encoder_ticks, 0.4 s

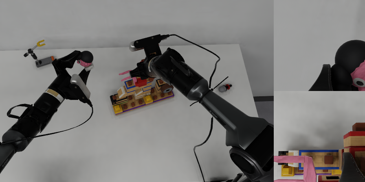R joints 37 102 -93 -14 58 26, 386 -60 220, 48 14 -86, 28 -96 0, 31. L joints -10 80 -40 30 -32 47, 392 150 261, 87 -48 -13, -27 -23 -94, 68. Camera 5 1 853, 43 -3 -90, -6 -100 1
2469,3208,992,1890,2703,2345,31,1930,2953,1597,2392,1682,2581,68

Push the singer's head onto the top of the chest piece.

2466,3229,1023,1901,2698,2349,20,1930,2953,1597,2392,1682,2581,57
